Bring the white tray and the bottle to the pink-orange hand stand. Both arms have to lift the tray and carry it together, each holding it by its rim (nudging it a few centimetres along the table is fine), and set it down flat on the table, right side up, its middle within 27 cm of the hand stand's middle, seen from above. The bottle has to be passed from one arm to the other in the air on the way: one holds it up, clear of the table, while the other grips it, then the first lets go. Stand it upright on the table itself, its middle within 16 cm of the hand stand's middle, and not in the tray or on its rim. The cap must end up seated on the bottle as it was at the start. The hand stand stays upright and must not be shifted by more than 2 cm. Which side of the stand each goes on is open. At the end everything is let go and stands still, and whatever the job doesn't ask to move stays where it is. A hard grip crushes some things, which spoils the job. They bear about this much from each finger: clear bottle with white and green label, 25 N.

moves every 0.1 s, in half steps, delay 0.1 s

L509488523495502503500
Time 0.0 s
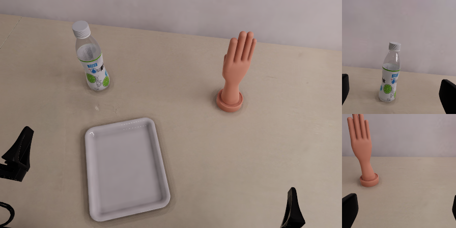C556 R570622295513517598599501487100 L425611324525492596596491474100

L517478543489504506500
L523468565489504506500
L526464576491504506500
L524470571495502505500
L523482573495502507500
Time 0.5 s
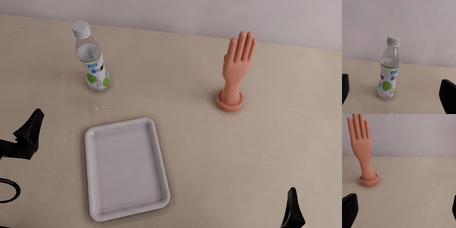C556 R570622295513517598599501487100 L429610335527504596596491473100

L524492577495502507500
L523498581493500506500
L523504581495500503500
L523512581495500503500
L524518577495500503500
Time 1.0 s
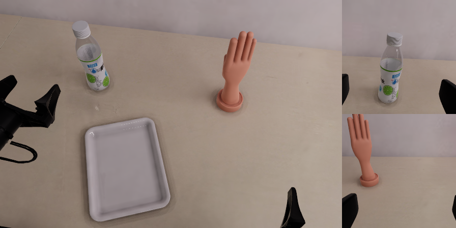C556 R570622295513517598599501487100 L433611349527513595596494474100

L521526575495500505500
L521532573495500505500
L521534571497500505500
L517536564496500503500
L515532556498498502500
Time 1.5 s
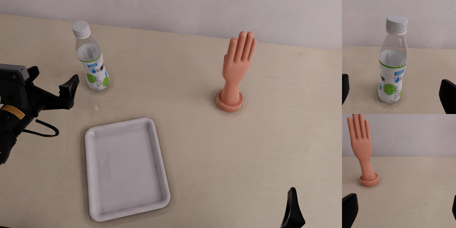C556 R570622295513517598599501487100 L437622365526524594596497474100

L511528547
L510522539500498502500
L508508527
L508506521
L508506519502500502500
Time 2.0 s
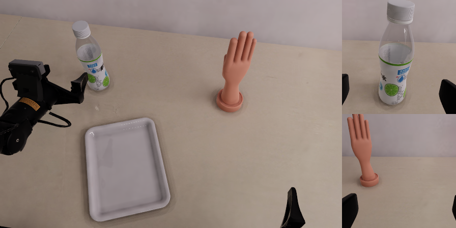C556 R570622295513517598599501487100 L439629373525527593597498475100

L508506519
L507504517
L507504517
L506504517
L506504517502500500500
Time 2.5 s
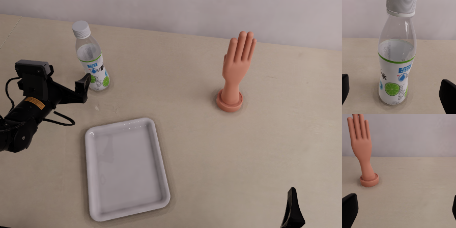C556 R570622295513517598599501487100 L439632375524529593597499475100

L505500513
L504496509
L504494507
L504492507
L504492507
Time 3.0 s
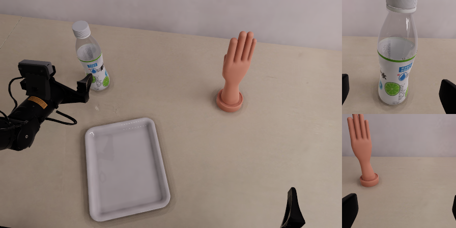C556 R570622295513517598599501487100 L439634376524529592597499475100

L503492505
L503492504
L503494504
L502496502
hold
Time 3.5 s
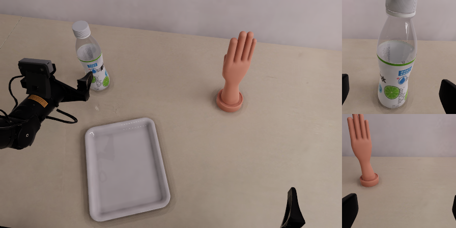C556 R570622295513517598599501487100 L440633377524528593597499475100

hold
hold
L504508522500500500490
L511514545500500500490
L515520566500500500495
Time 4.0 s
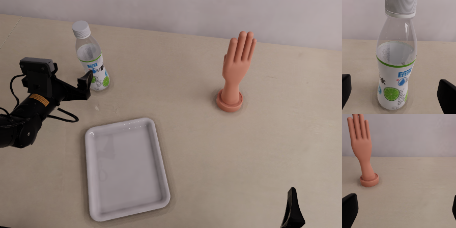C556 R570622295513517598599501487100 L440633378524528593597499475095

L516520570
L513516556
L510512547
L508510541
L506510538
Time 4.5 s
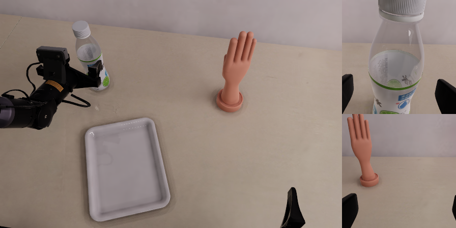C556 R570622295513517598599501487100 L444637391524528593597499475091

L504510530
L502510520
L501510516
L501510514
L501508516
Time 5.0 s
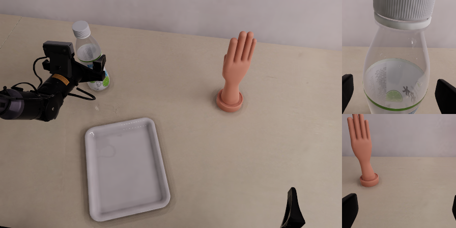C556 R570622295513517598599501487100 L445639397524527593597499475091

L501508516
L501510516
L498510511
L497510505
L496508501
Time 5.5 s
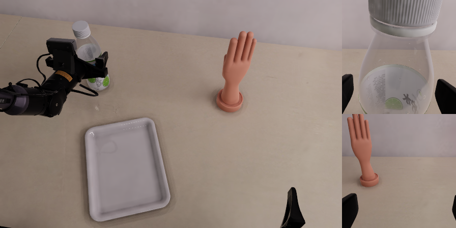C556 R570622295513517598599501487100 L446639400524526593597499475091

L496508499
L496506499
L496506499
L496506499
hold
hold
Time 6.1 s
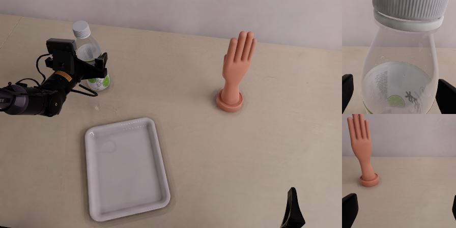C556 R570622295513517598599501487100 L446640400524528593597499475091

hold
L500498500500500500495
L500498500500500500495
L500498500500500500492
L500496500500500500492
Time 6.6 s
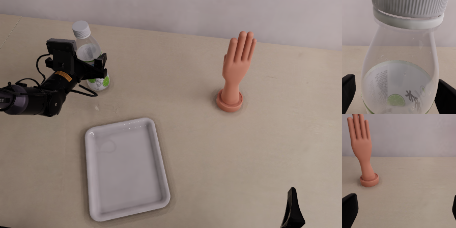C556 R570622295513517598599501487100 L446641400524528593597499475085

L500496500502500500492
L500496500502500500492
L500496500502500500492
L500498500502500500492
L500496500502500500492
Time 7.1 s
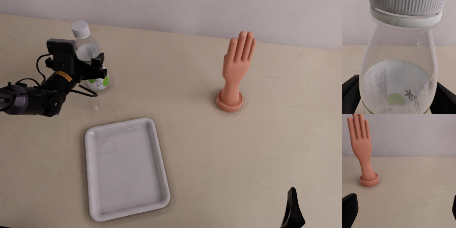C556 R570622295513517598599501487100 L446641400524529593597499475070

L500498500502500500492
L500498500502500500495
L500498500502500500495
L500500500500500500506
hold
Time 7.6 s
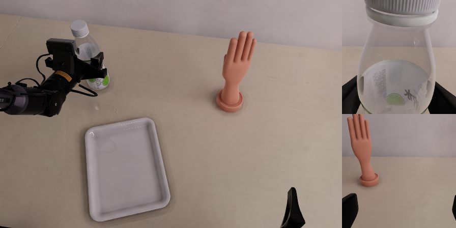C556 R570622295513517598599501487100 L446640400524528593597499475068

R502464522500498492500 L500478500
R505430544502496481500 L500454500
R494402571507488474500 L509426492500504500500
R479390590512480469500 L518406488500508500500
R465414591511474473500 L535422472498516500500
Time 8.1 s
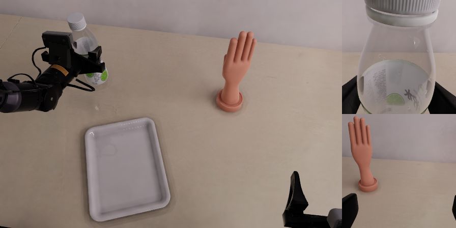C556 R570613303511518598599494490100 L446632400525527593597499474068

R458436584510472478500 L551444461498524500500
R454454577507472482500 L562462453496528501500
R466468554506478491500 L546482464496520501500
R459476551505476493500 L547496460495520503500
R450484555503472495500 L550506455494522501500
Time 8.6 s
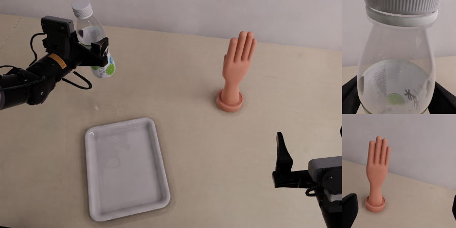C556 R563604318497515599598481506100 L455620394538525589592499460068

R440486565501468494500 L560508445494528501500
R456486546503478495500 L545508458496522501500
R451494542502476498500 L548504456498522500500
R442504544500472498500 L556500452500526500500
R433506550498468498500 L562498445500528500500
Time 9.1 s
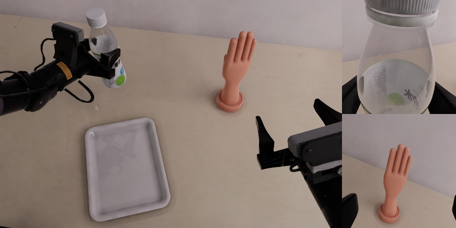C556 R554604328482517597595478522100 L464621385552528581584499447068

R426512548496464501500 L567498439500532500500
R423520544496464503500 L571500437498534500500
R428520537496466503500 L566500442498530498500
R429526531495466503500 L565500440498532498500
R428530527493466506500 L567500437498532498500
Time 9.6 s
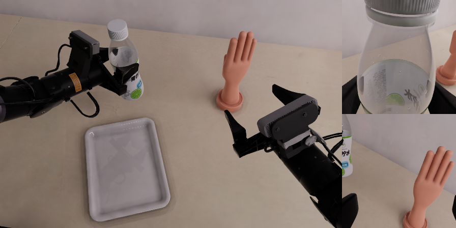C556 R541609337462522590588480542100 L477620376567528569572499431068

R431530522493468506500 L564500442498530500500
R430534516491466506500 L565498440500530500500
R431538512489466508500 L567498439500532500500
R436536507489468508500 L563496447500530498500
R441534502489470508500 L554496454500526498500
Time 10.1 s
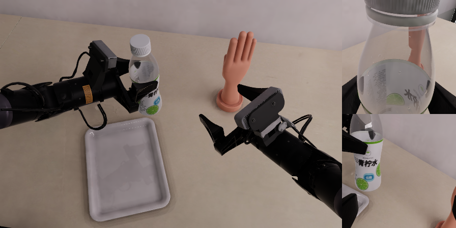C556 R527619342441527576576487563100 L491620362581528551553499415068

R449530500491474508500 L546498464500520500500
R455528499491478508500 L541500471500518500500
R463522497493480506500 L534500477498514500500
R473510497497486505500 L523500485498510500500
R477508497497488505500 L520500488498506500500
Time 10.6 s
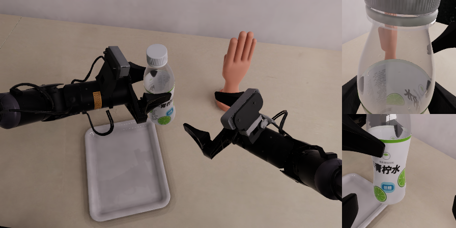C556 R519626342430530565567495575100 L499620355588527539541499409068

R479508496497490505500 L518502490500506498500
R481508496497490505500 L519502492500506498500
R481508496498490502500 L517502493500506500500
R481508498498490502500 L517500493
R481508498497490505500 L519500492500506500500
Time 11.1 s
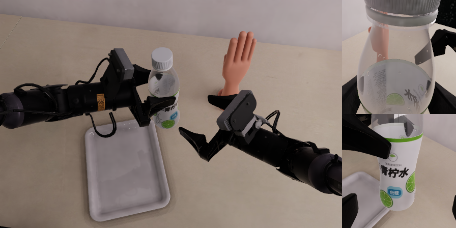C556 R516628341426530560563499578100 L501620353589527535537499407068

R483504497499492504500 L515500495
R487500496498494502500 L510502498
R491496498 L508502498
R494496499 L506502501
R494496501 L506502501
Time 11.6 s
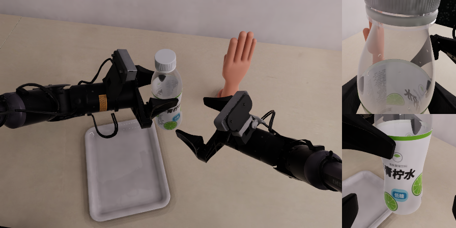C556 R514630341424531557560501580100 L503620352590527534535499406068

R494496501 L506502501
R496496501 L504500501
hold
hold
hold
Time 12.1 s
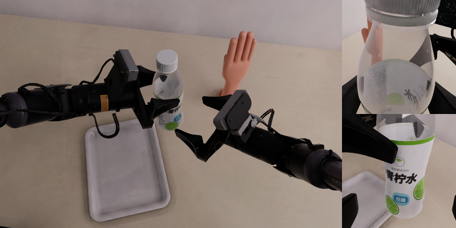C556 R514629341423530557559500580100 L503620352590527533535499406068

hold
hold
R480506514500500502486
R461512528500500502486
R467510527502500500493
R471510530
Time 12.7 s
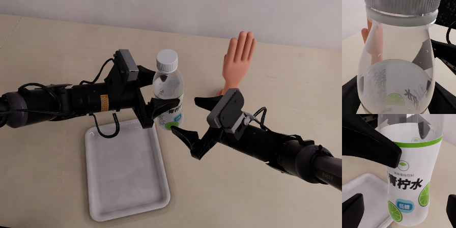C556 R509630343422529555558502582087 L503620352590527533535499406068

R475514529
R478516531500506498500
R479514527
R488512523
R492510520501504496500
